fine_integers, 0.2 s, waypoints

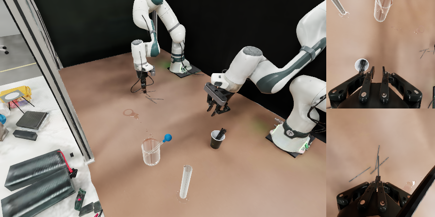R 479 -280 77, 0 15 -99, 48 87 13, 3. L 361 247 209, 14 -22 -96, 0 -97 23, 30. Camera 924 659 789, -41 -64 -65, -84 54 0
47945,-28014,7715,-7687,-30021,-2226,285,36074,24677,20911,29054,253,2088,2967

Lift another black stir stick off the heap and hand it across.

46619,-25677,9335,-8918,-29368,-2814,29,36342,22437,21784,28472,206,1897,2881
